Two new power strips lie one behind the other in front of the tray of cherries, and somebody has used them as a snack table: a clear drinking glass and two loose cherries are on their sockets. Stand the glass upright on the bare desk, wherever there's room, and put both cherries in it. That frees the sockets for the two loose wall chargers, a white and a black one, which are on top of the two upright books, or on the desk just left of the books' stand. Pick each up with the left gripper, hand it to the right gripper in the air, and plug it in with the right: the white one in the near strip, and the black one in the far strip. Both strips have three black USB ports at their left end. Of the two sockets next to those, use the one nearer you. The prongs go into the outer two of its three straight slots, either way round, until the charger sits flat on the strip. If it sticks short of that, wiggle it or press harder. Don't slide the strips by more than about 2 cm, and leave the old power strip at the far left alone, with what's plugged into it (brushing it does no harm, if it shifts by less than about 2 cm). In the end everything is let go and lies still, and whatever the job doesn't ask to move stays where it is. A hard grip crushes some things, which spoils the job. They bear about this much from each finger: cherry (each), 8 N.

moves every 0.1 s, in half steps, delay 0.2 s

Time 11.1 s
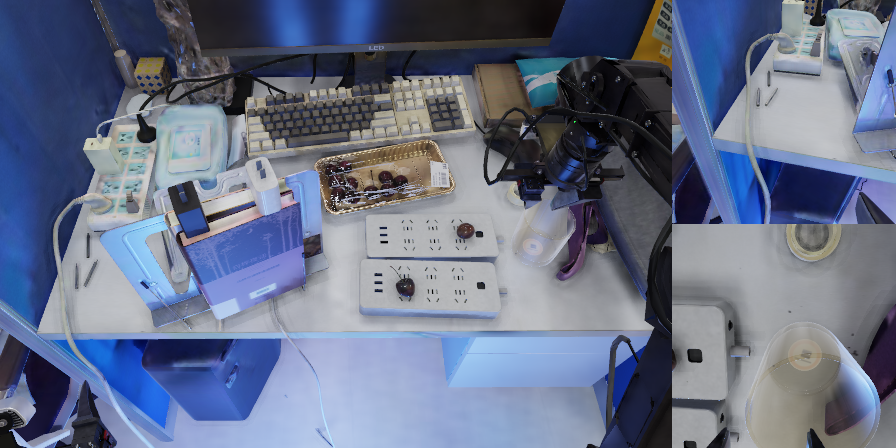C556 R567654360498599511600502501043 L409654289478526594597501523088

R440518494489504496500
R452520494491502496500
R468520497493502496500
R478522499495504497500
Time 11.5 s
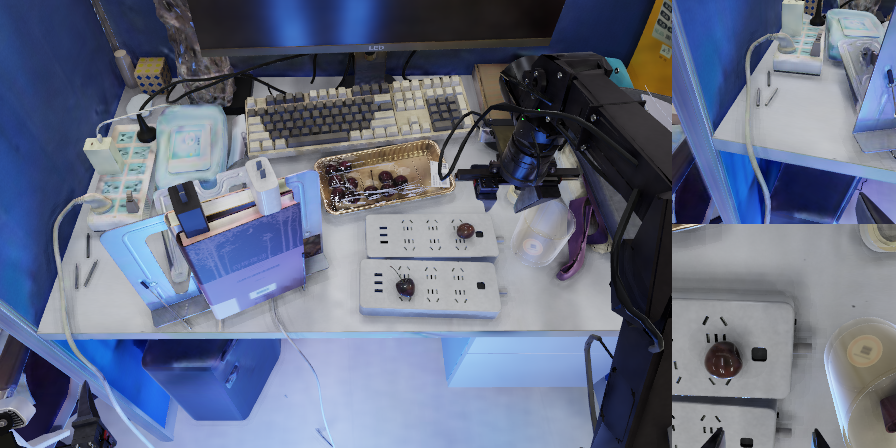C556 R554657360499600504600501501043 L409654289478526594597501523088

R482522498496502497500
R486518499
R490516500498502498500
R492514500
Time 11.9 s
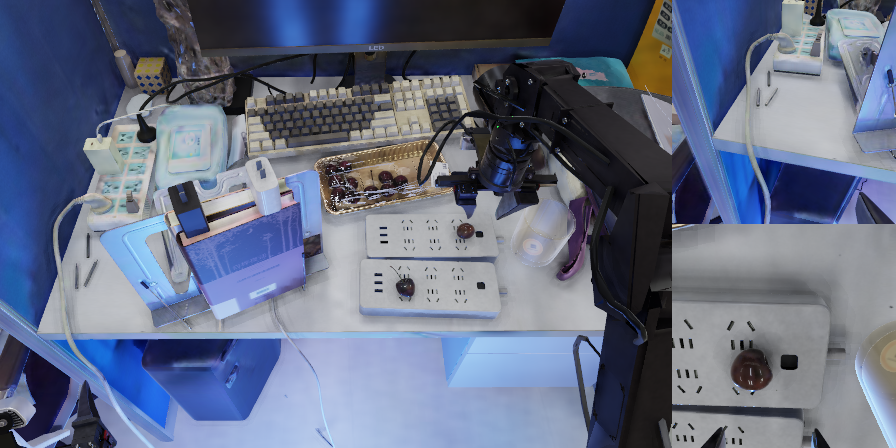C556 R550661360499600502600501500043 L409654289478526594597501523088

R492512498
R492510500499500496500
R492512500
R494510499
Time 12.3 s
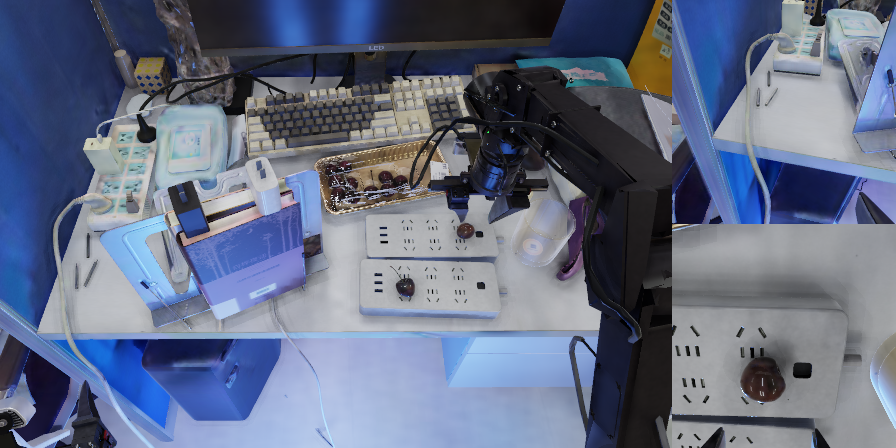C556 R548663360499600500600501500043 L409654289478526594597501523088

R498504500
hold
hold
hold
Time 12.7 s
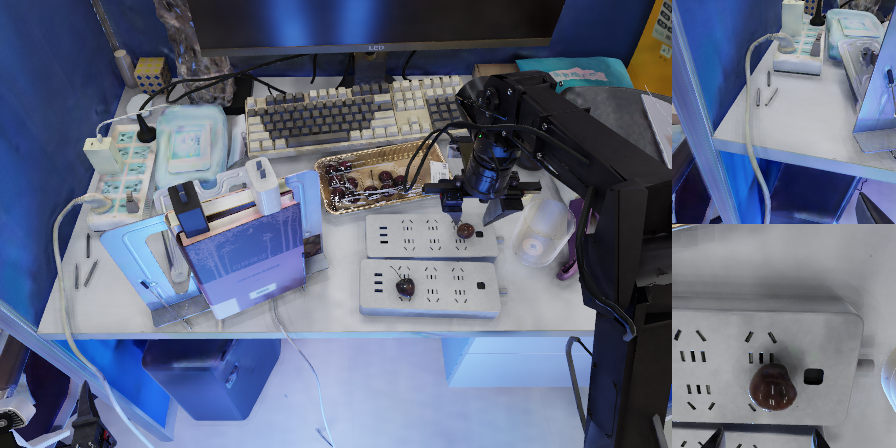C556 R547664360500600500600500500043 L409654289478526594597501523088

hold
hold
hold
R501504504
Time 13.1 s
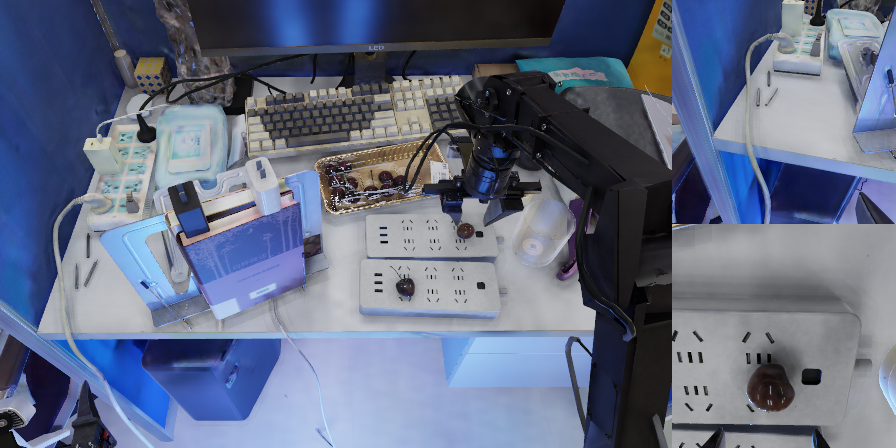C556 R547665360501600500600499500043 L409654289478526594597501523088

R500508508
R500518510
R501526513
R502530511
R503532507
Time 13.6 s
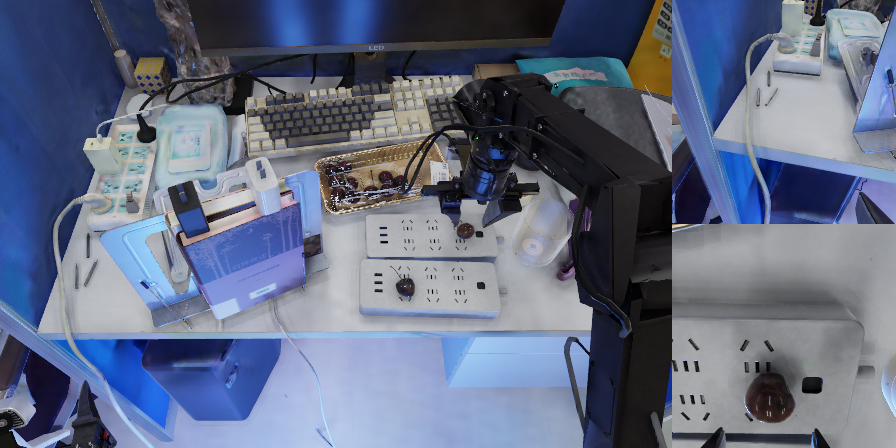C556 R547667361501600500600499500043 L409654289478526594597501523088

R501526504
R501518504
R502510502500500500495
R502504502500500500495
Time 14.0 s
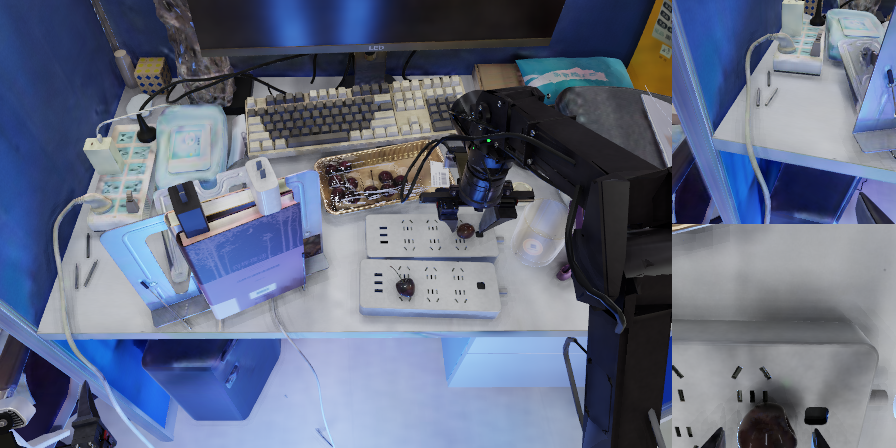C556 R547672361501600500600499500043 L409654289478526594597501523088

R502502502500500500495
R502500502500500500495
R502500502500500500495
R502500502500500500495
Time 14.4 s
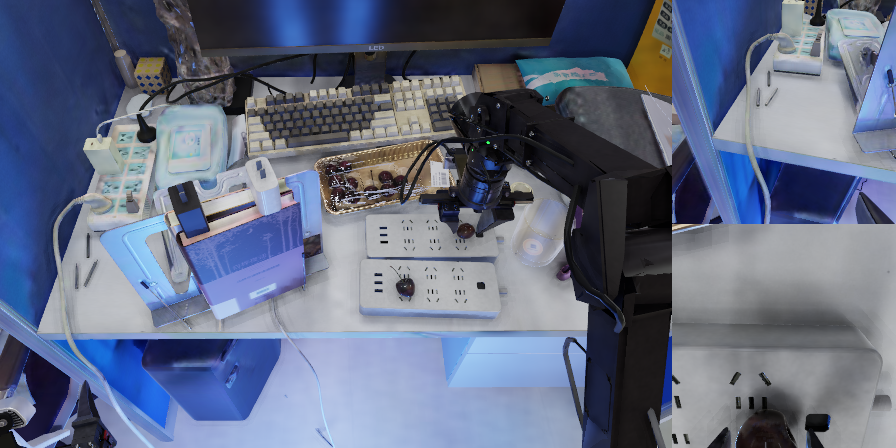C556 R547673361501600499600499500036 L409654289478526594597501523088

R500500502500500500495
R500500500500500500495
R500500500500500500495
R500500500500500500495
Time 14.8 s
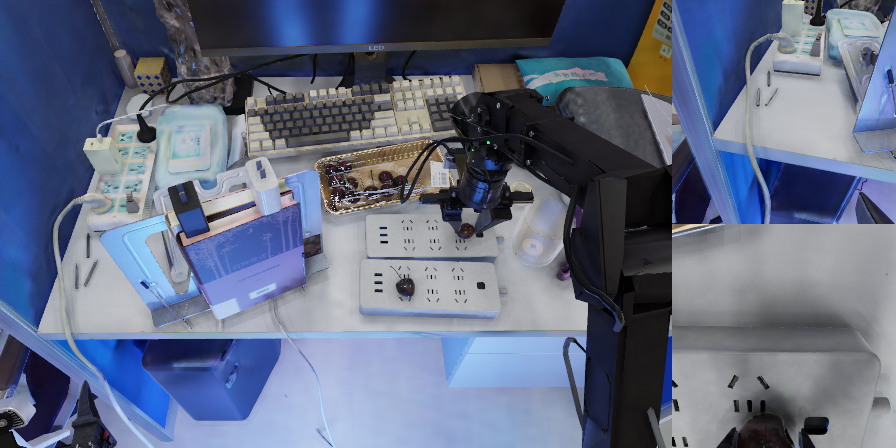C556 R548673361501600500600499499029 L409654289478526594597501523088

R500500500500500500495
hold
hold
hold
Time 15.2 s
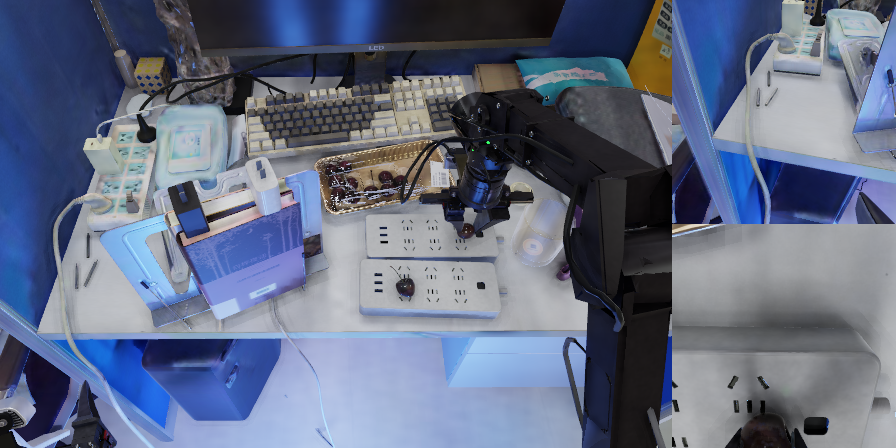C556 R548673361501600500600499499023 L409654289478526594597501523088

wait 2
R500480500
R500462500
R500450498
R501446496
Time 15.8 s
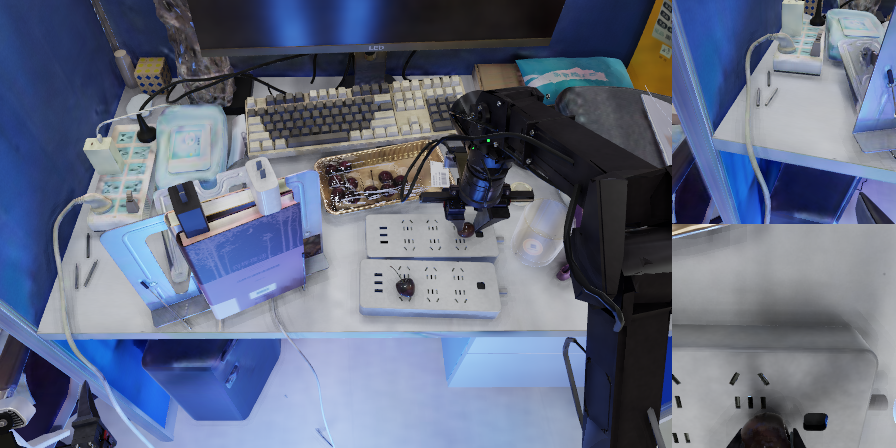C556 R548670362501600499600499499023 L409654289478526594597501523088

R501462496
R501480496
R500494498
R500494500
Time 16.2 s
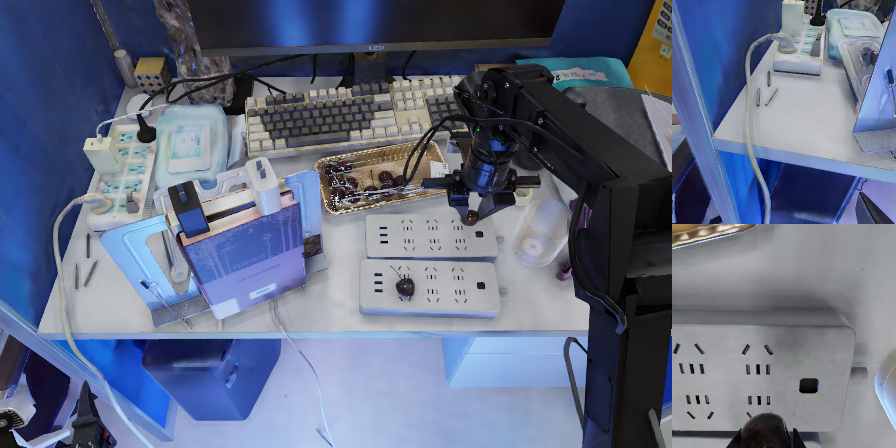C556 R548664362501600499600499499023 L409654289478526594597501523088

R500494500
R500496500
hold
hold
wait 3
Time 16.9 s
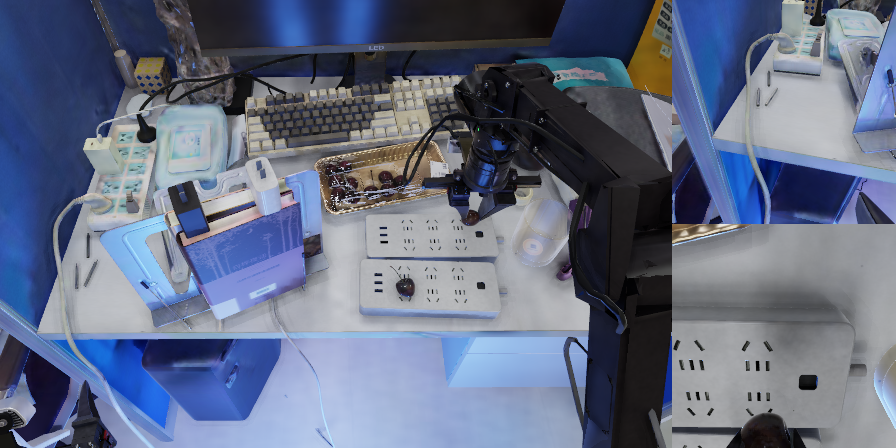C556 R548664362501600499600499499023 L409654289478526594597501523088

hold
R510490500
R521482498
R542466495
R563456493
R573462491
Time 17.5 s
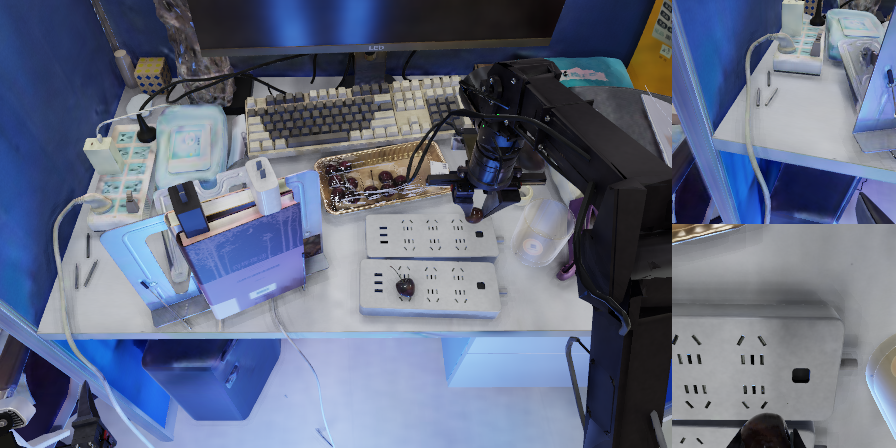C556 R551660361501600500600499499023 L409654289478526594597501523088

R571476490496498501500
R555488493
R542498493
R536504493
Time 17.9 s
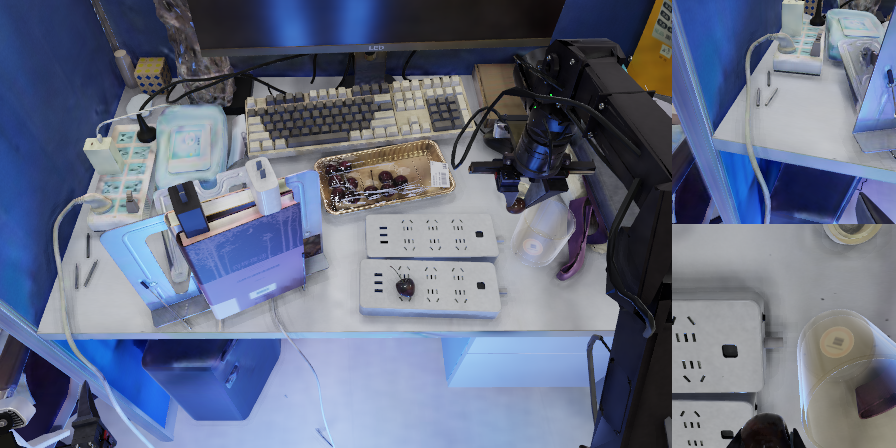C556 R565654360501600499600499497023 L409654289478526594597501523088

R534506495
R527504498
R521504498
R515504499
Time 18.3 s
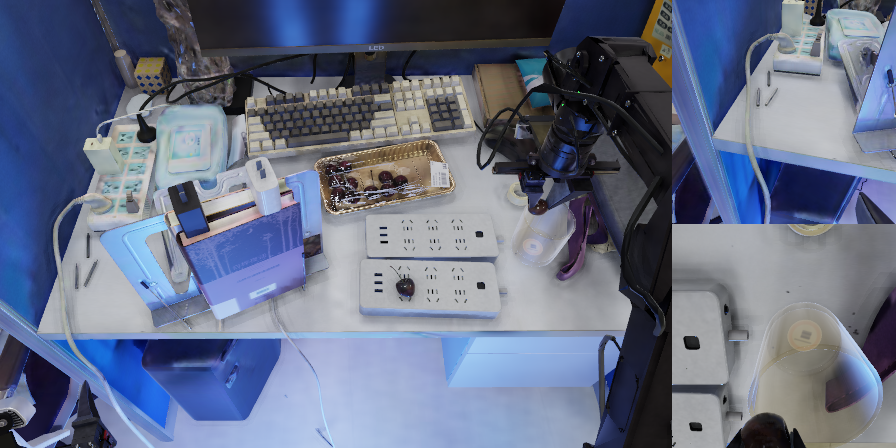C556 R572654359501600498600499498023 L409654289478526594597501523088

R513504499
R513504499
R513504499
R510504500
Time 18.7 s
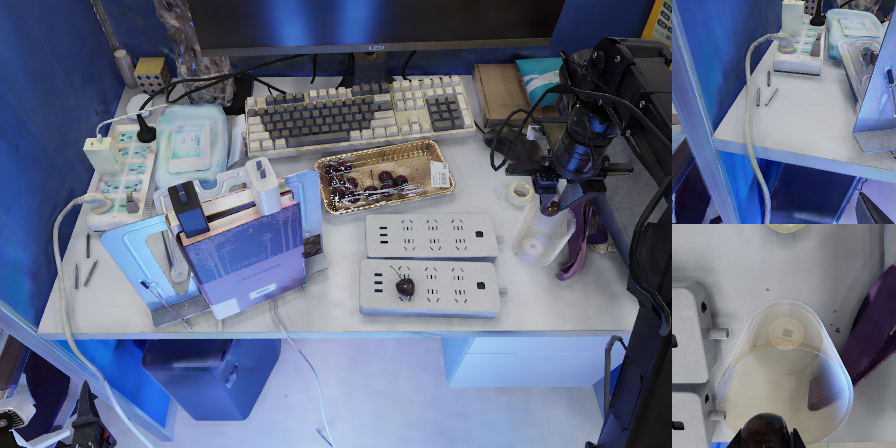C556 R576654359501600498600499498023 L409654289478526594597501523088

R508504500
R502504500
R498504502
R496504501
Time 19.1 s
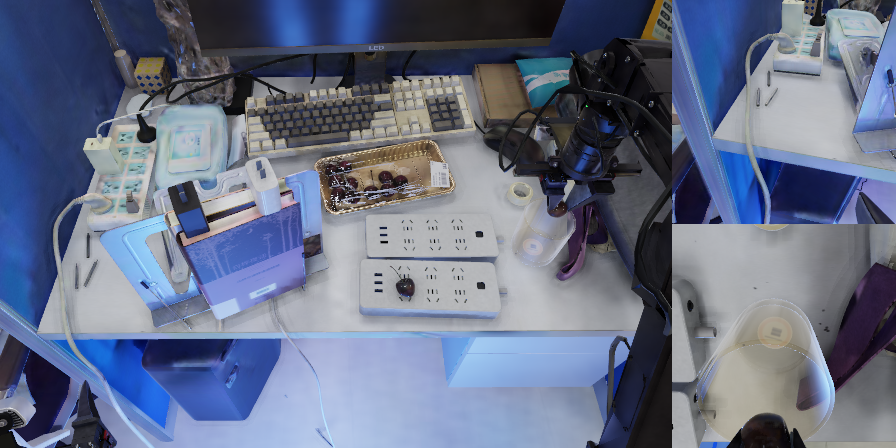C556 R578654359501600498600499498023 L409654289478526594597501523088

R496504501
R496504501
hold
hold
hold
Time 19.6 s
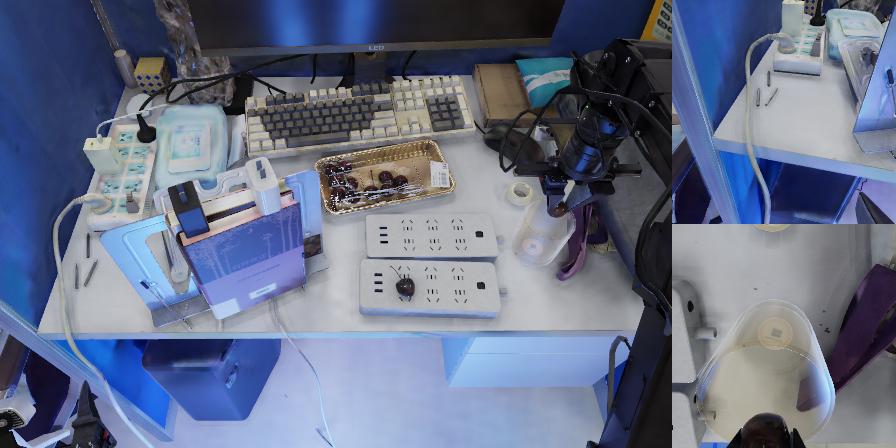C556 R577654359500600498600500498023 L409654289478526594597501523088

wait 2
R500508500
R500514500
R500530502
R499542504
R499550506
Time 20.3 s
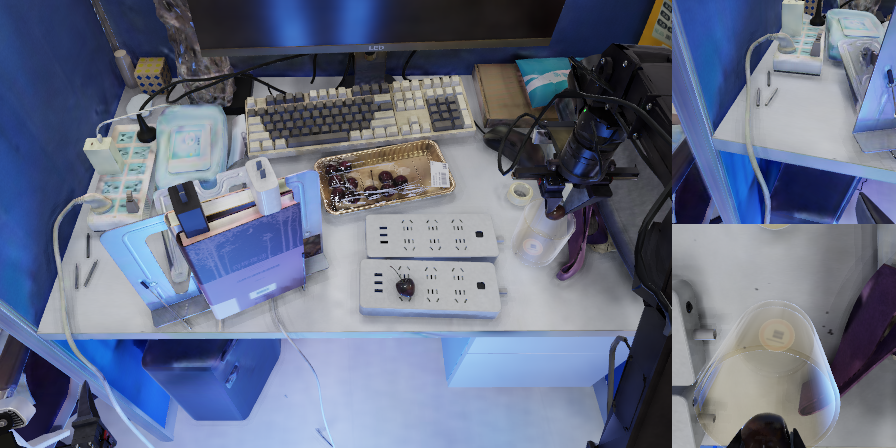C556 R577657359500600498600500498023 L409654289478526594597501523088

R500550508
R500540508
R501530506
R500516502500500500512
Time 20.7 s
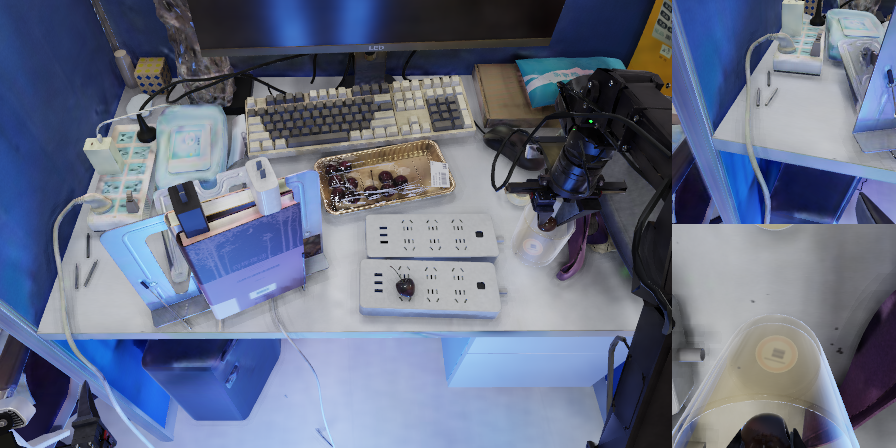C556 R577666359500600498600500499023 L409654289478526594597501523088

R500508500500500500512
R500504500500500500507
hold
hold
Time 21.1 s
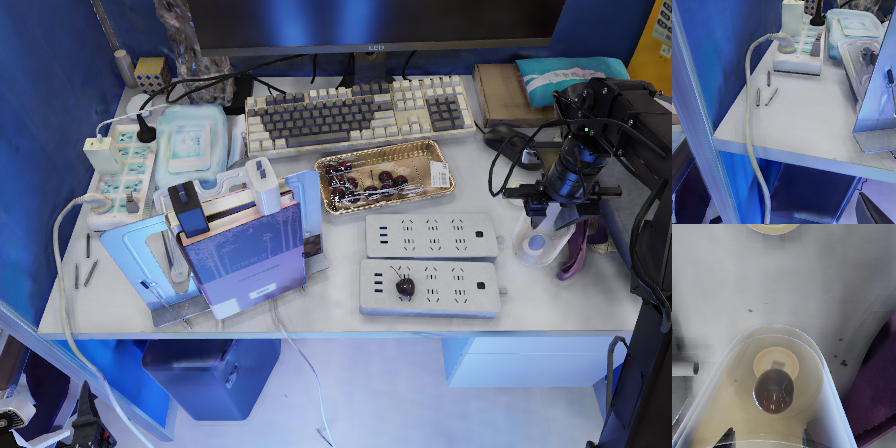C556 R577667359500600499600500499034 L409654289478526594597501523088

hold
R502488500
R500474500
R491448496
R482432488
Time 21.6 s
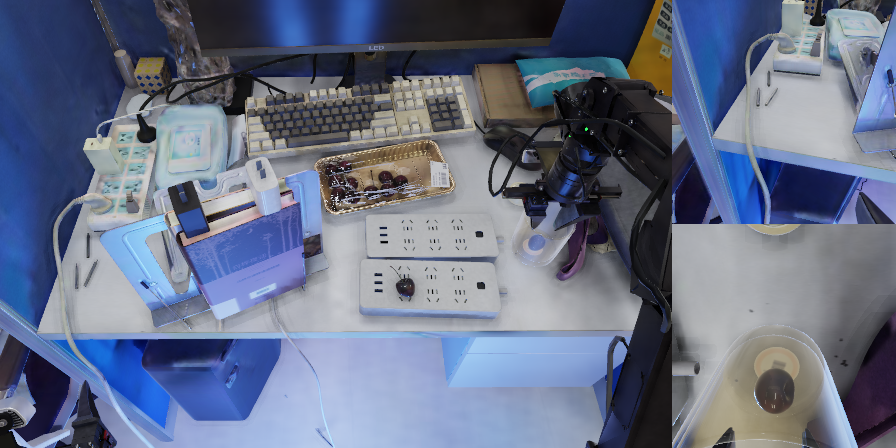C556 R577666360500600499600500499034 L409654289478526594597501523088

R458442477
R441462467
R445480470
R445488470498504500506
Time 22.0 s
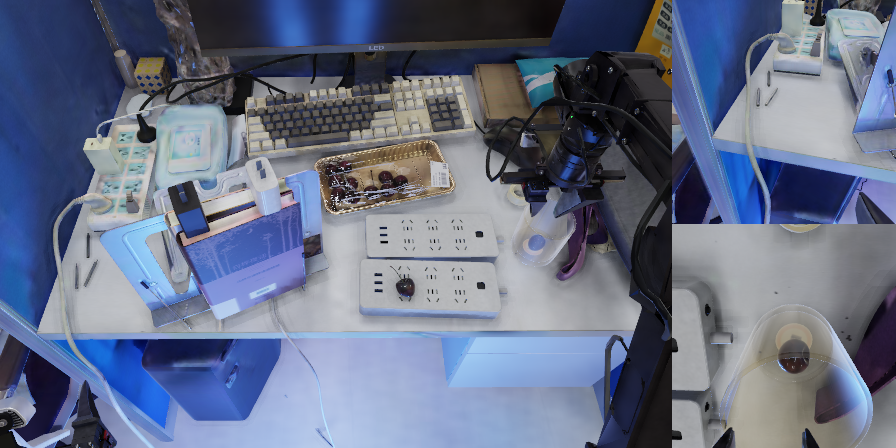C556 R570656357500600499600500501034 L409654289478526594597501523088

R441492469498504498506
R434494466
R431494467
R433494468
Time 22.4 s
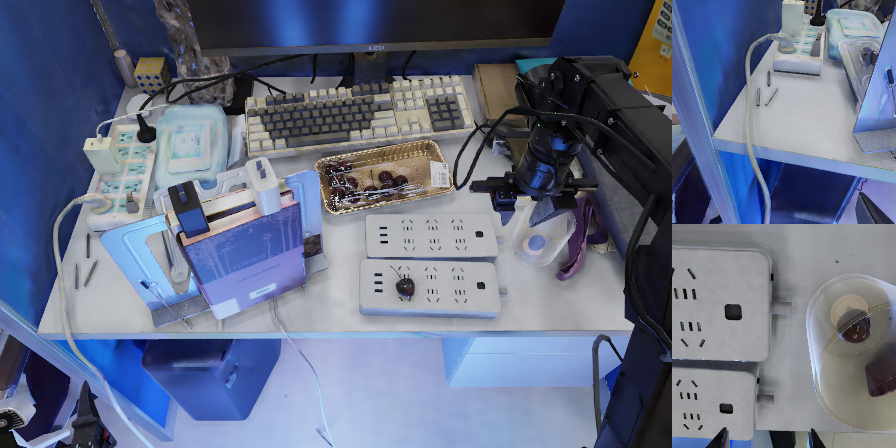C556 R558655351500600497600500502040 L409654289478526594597501523088

R435494470
R433498470502504498505
R435500470502504498505
R439502471
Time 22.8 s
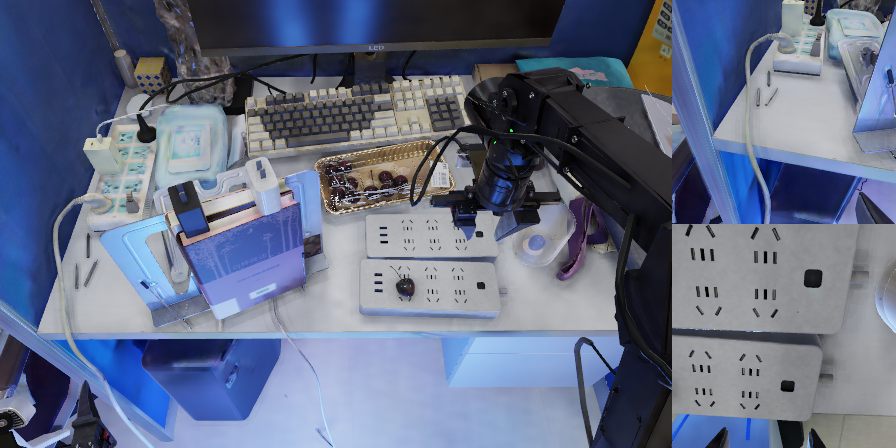C556 R544655345500600498600500502042 L409654289478526594597501523088

R442512474
R448520477
R457520481
R466520487
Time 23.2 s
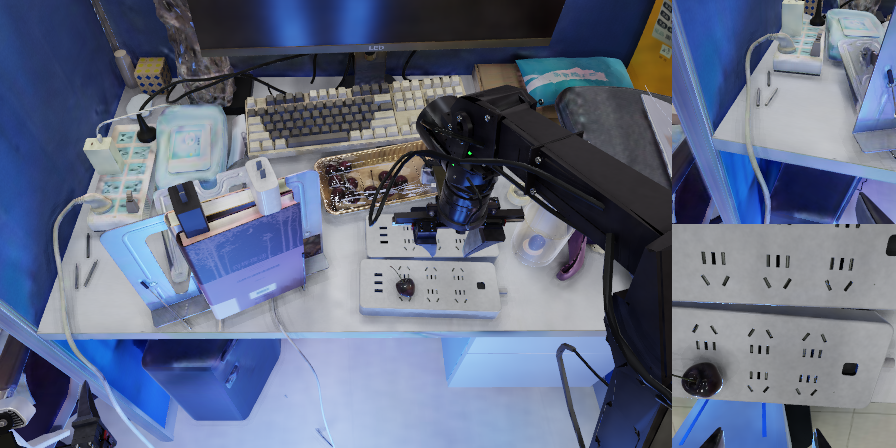C556 R532657339501600497600499502044 L409654289478526594597501523088

R475520491
R479520494
R483518494
R487516495
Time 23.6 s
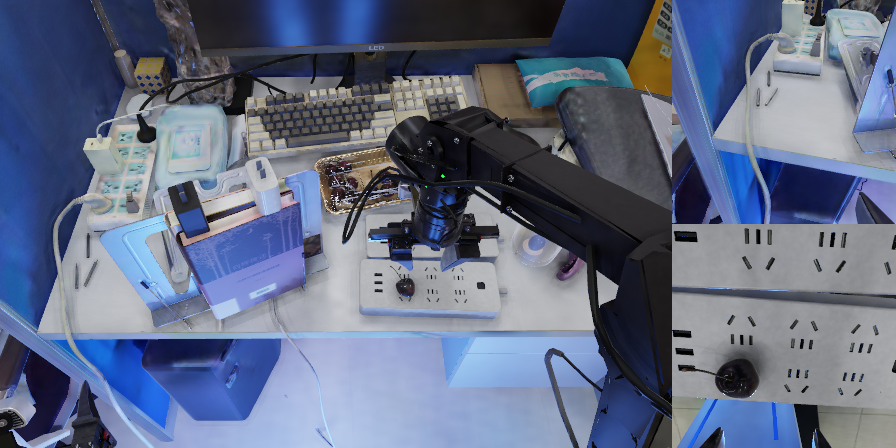C556 R526660336500600498600500501044 L409654289478526594597501523088

R491512496
R493510496
R493510496
R493512496
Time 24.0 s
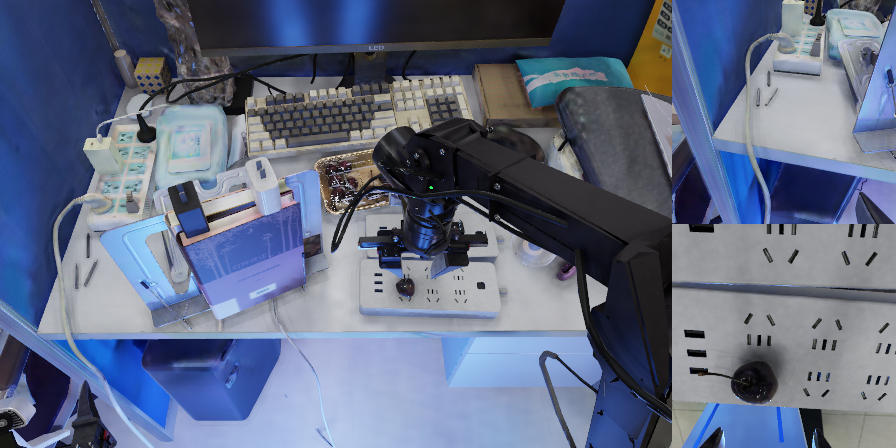C556 R523662335500600498600500501044 L409654289478526594597501523088

R493512496
R496508499
R500504502
R504502503
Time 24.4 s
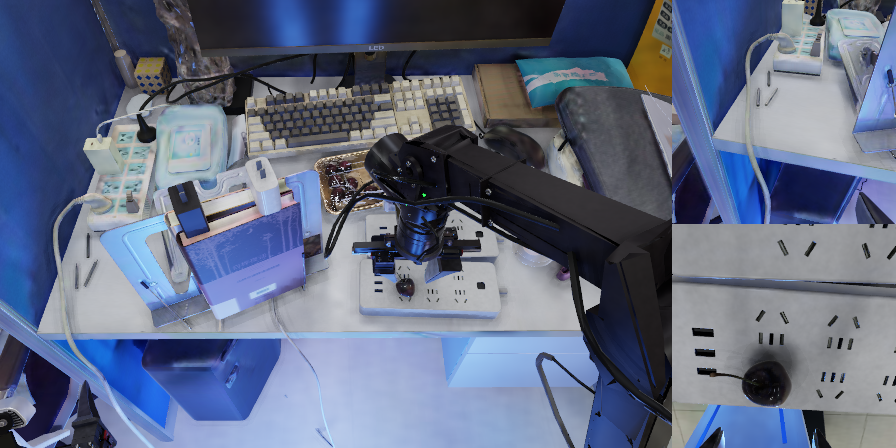C556 R521664334500600498600500501044 L409654289478526594597501523088

R504502503
R504502503
R504502503
hold
hold
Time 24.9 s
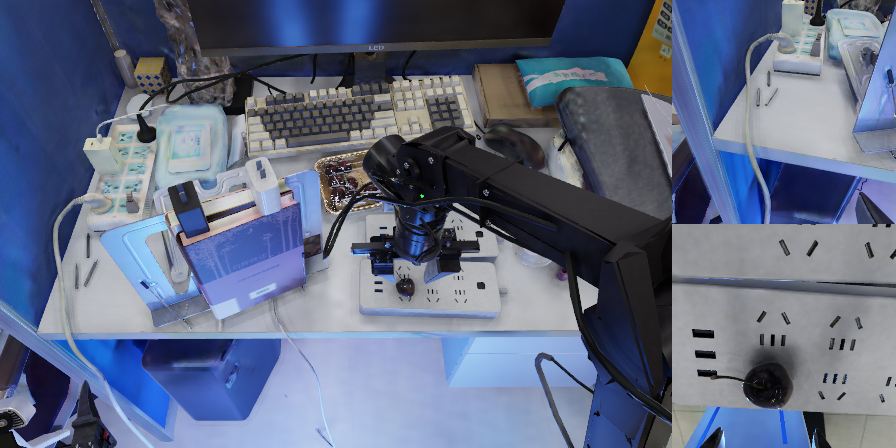C556 R522664334501600498600499500044 L409654289478526594597501523088

hold
hold
R499504504
R498508508
R496518511
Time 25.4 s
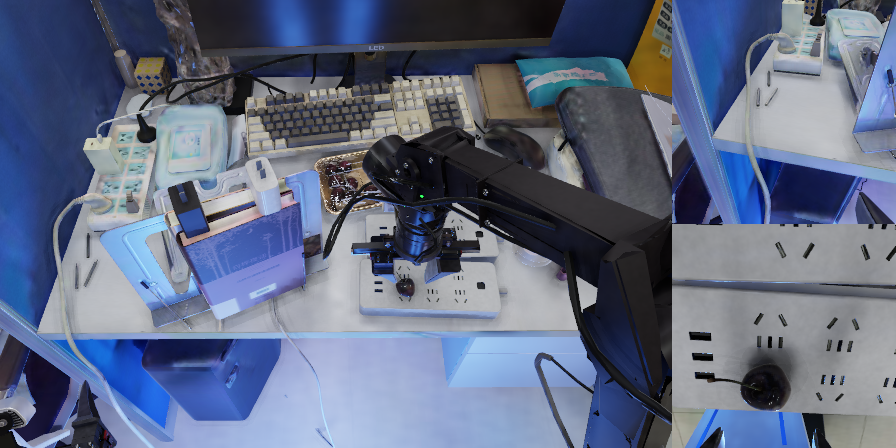C556 R522664334502600499600498500044 L409654289478526594597501523088

R495526513
R496530509
R499532504
R502528500
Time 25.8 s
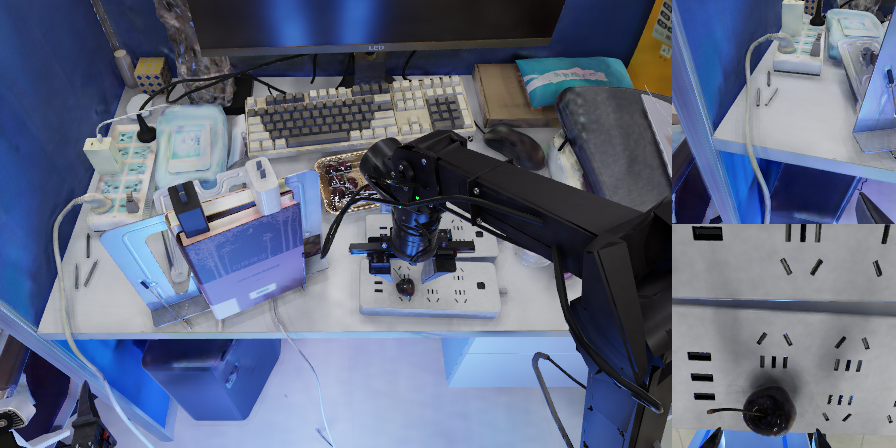C556 R521669336502600499600498500044 L409654289478526594597501523088

R502520500
R500510500500500500495
R500504500500500500495
R500502498500500500495
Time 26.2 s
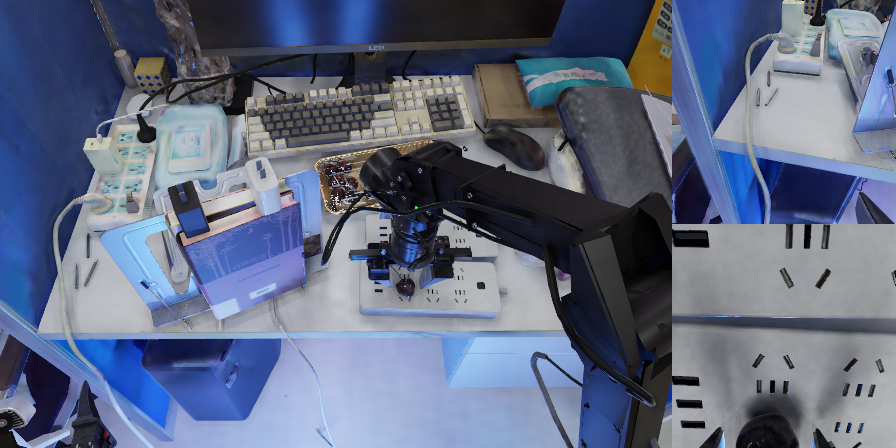C556 R521672336502600499600498499043 L409654289478526594597501523088

R500502498500500500495
R500502498500500500495
R500500498500500500495
R500500498500500500495
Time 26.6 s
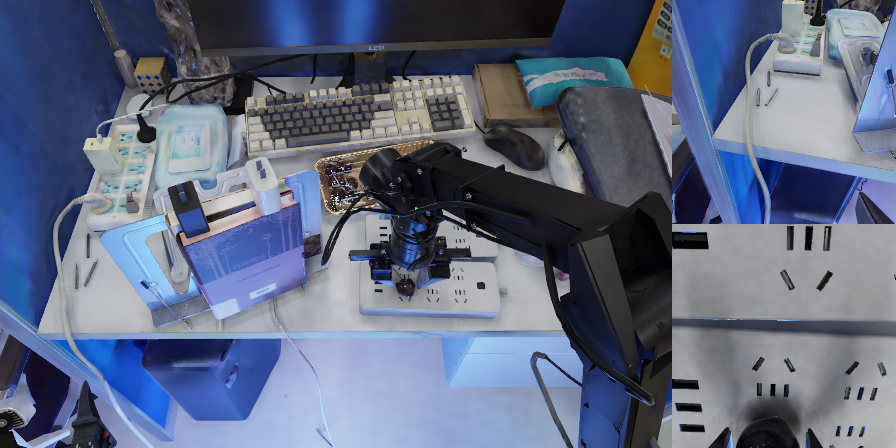C556 R521673336502600499600498499035 L409654289478526594597501523088

R500500500500500500495
R500500500500500500495
R500498500500500500495
hold
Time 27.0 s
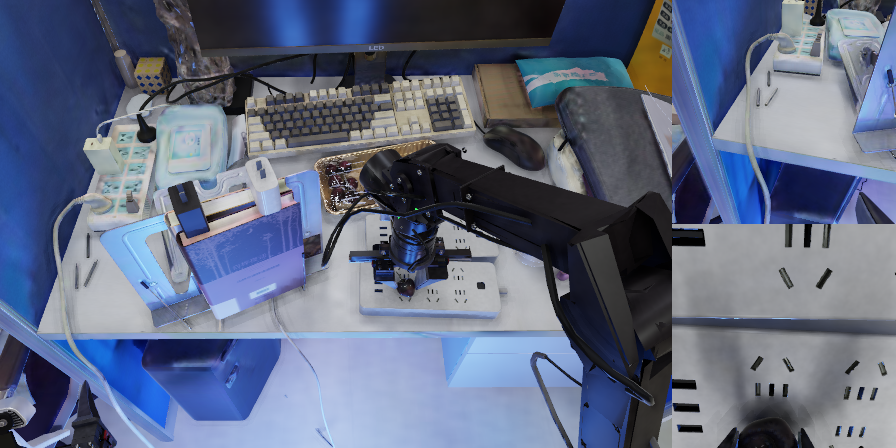C556 R521673336502600499600498499029 L409654289478526594597501523088

hold
hold
hold
hold
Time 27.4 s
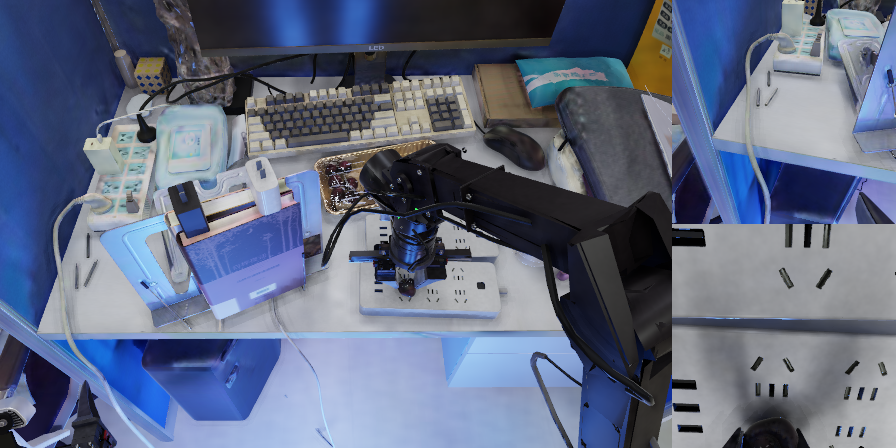C556 R521673336502600498600498499026 L409654289478526594597501523088

R500480500
R500462500
R500450500
R500448498
R500468498
R502486498
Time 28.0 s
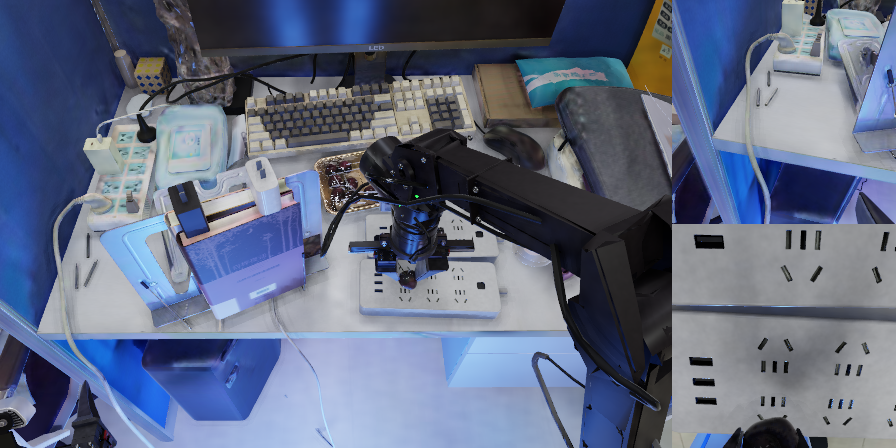C556 R521665337502600499600498499026 L409654289478526594597501523088

R502498498
hold
hold
hold
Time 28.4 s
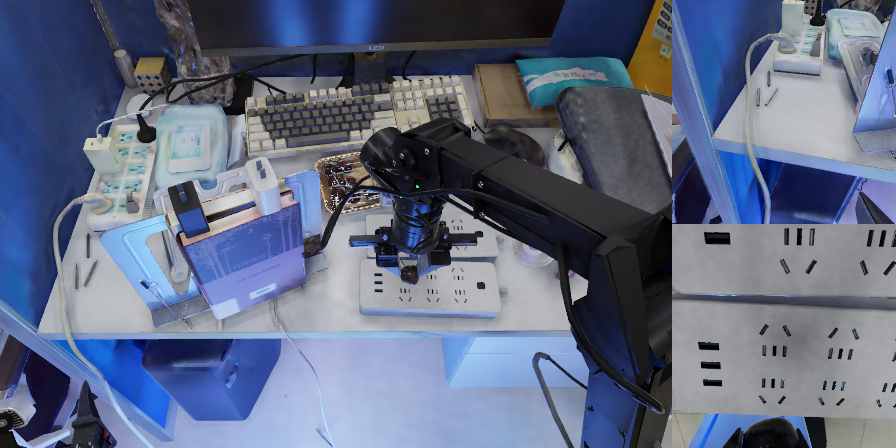C556 R521663336502600498600498499026 L409654289478526594597501523088

R513494505 L511488504498498500500
R528488512 L521478508
R547480520 L529452516498492500489
R560474525 L536438522498488498489
R561472523 L536434522500486498493
R561474523 L534436522498486498492
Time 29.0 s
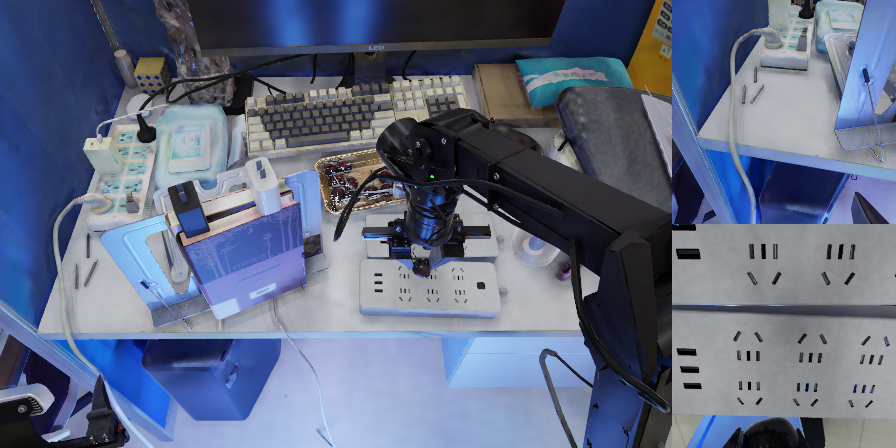C556 R529660340502600498600498497026 L417649292479531593598503521079

R561476523 L537438520496486497493
R564478526 L541438521496486497500
R541484517 L522462511496488497500
R541492517 L522462511496488497492
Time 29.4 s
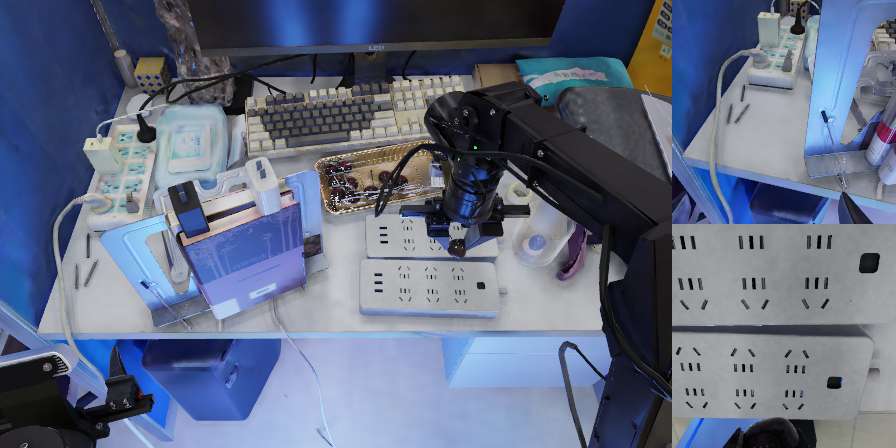C556 R541655345502600499600498497026 L426638296474534591596503526072

R551498521 L532456515494490499492
R566500526 L543442521494490499495
R545502518 L524462511496490499500
R543502517 L525464509496490499493
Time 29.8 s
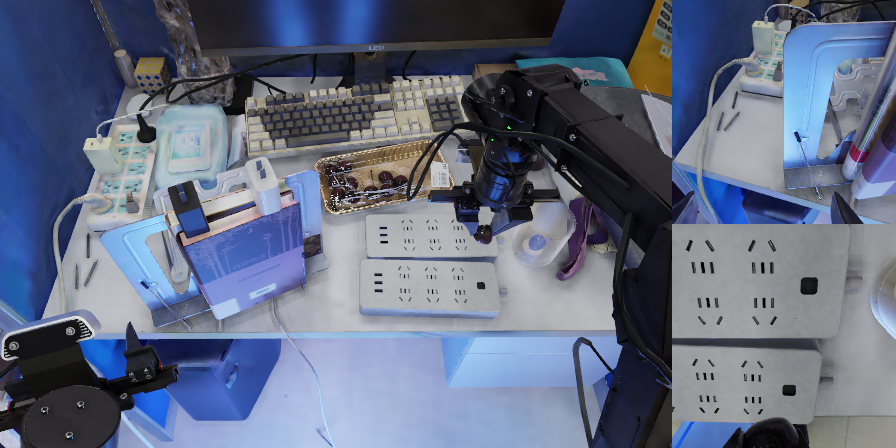C556 R551654349502600499600498497026 L433630300471537588595502530064

R550504523 L532454515494490501493
R568506528 L541442519494490499500
R547506518 L522462511496490501500
R543506517 L521468515496490501500
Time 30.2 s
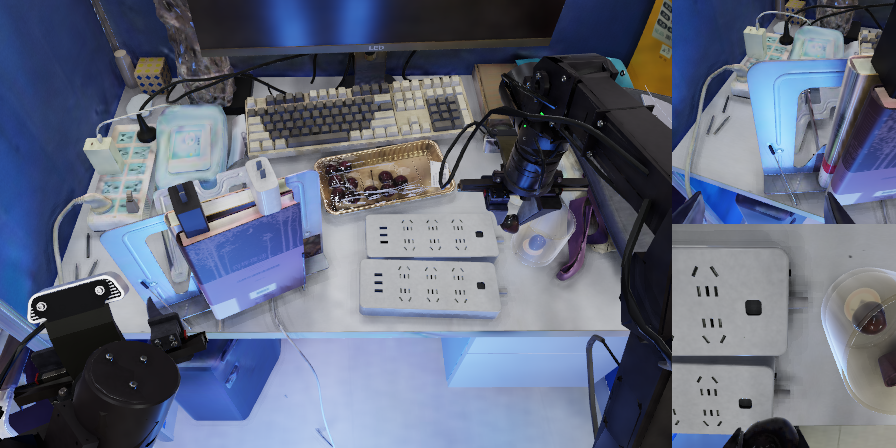C556 R562654353502600499600498497026 L441622303469541586594502533058

R548504522 L531464527496490501500
R562506527 L540456533496490501500
R547506518 L533470536496492501500
R527506510 L523482536498492502500
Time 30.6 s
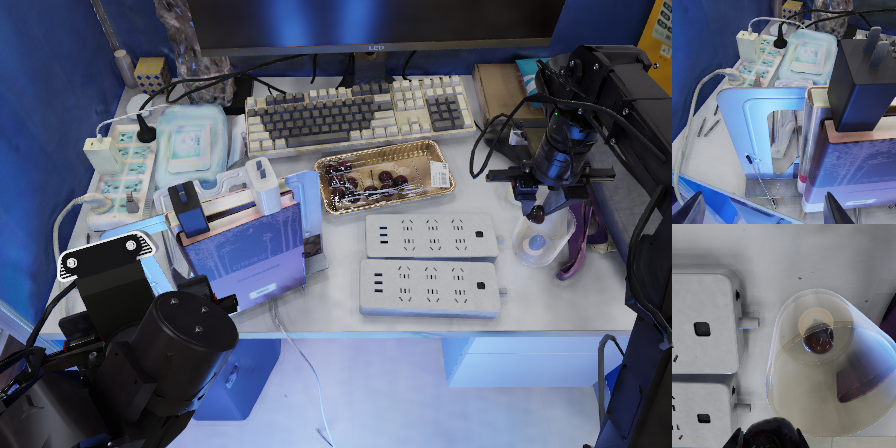C556 R572654358502600499600498497026 L449616308466544583593503537058

R511504506 L518488532498494502500
R509504506 L513488527
R507504506 L510490520
R504506503 L505492515
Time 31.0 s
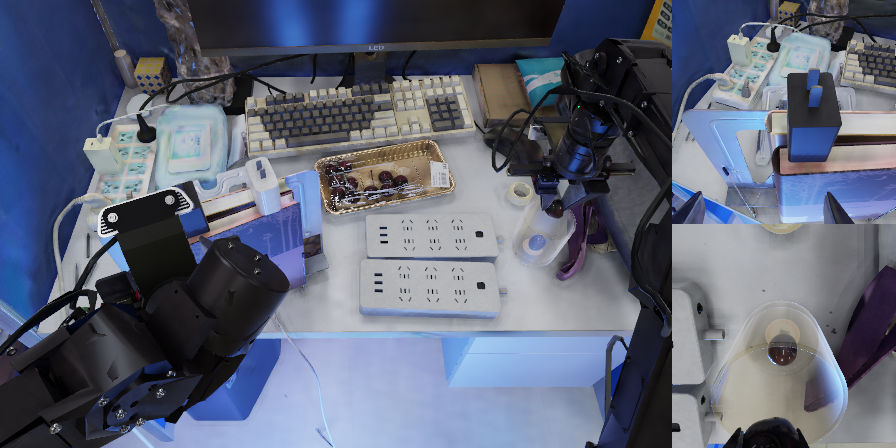C556 R576654359502600499600498498026 L454613315463546581592503540058

R502506500 L506494511500498502500
R498504502 L506492511
R498504502 L504492511
R496504501 L502492511498498502500
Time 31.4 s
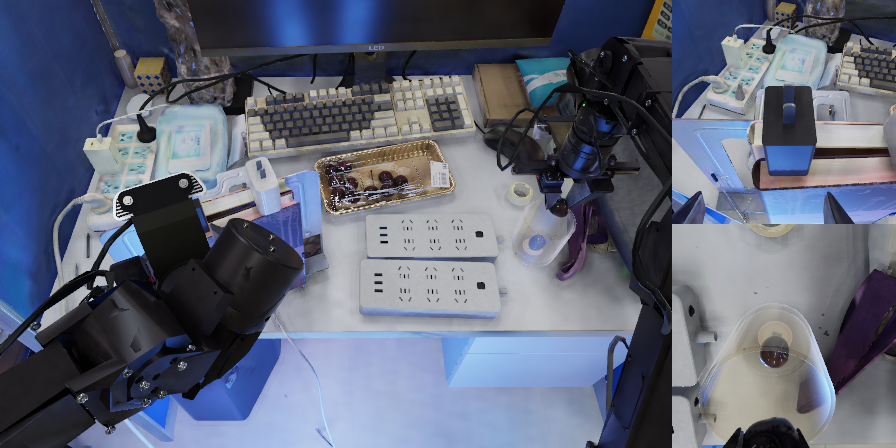C556 R577654360502600499600498498026 L456613318463546581591503540058

R496504499 L501494513
R498504500 L502496509
L499496504
L496494499
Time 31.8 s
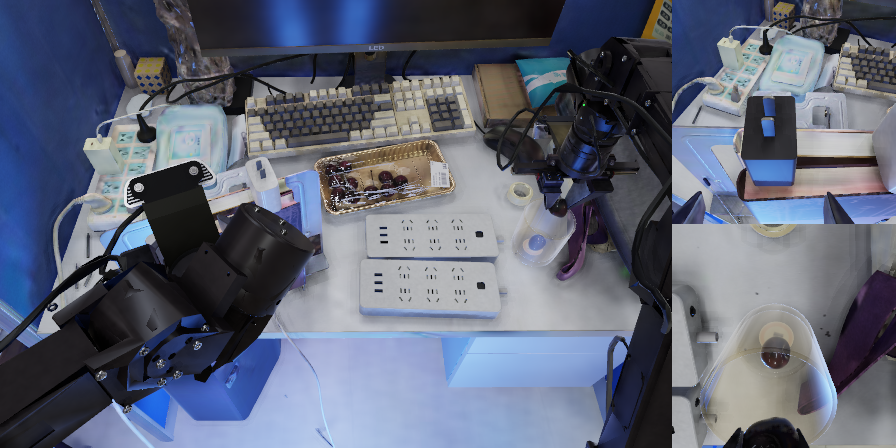C556 R577654360501600499600499498026 L458613320462547580591504541058

L495494497
L495494497
L494494499
L496494499
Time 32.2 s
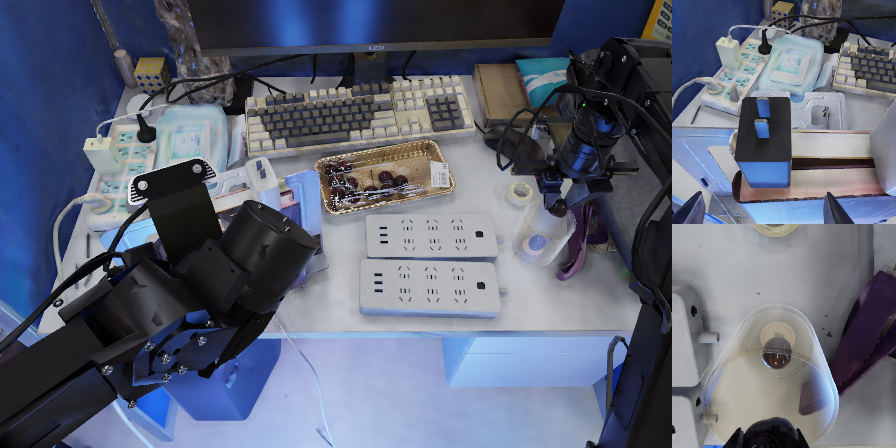C556 R577655360501600498600499498026 L458613320462547580591504541058

L496496499
L496498499
hold
hold
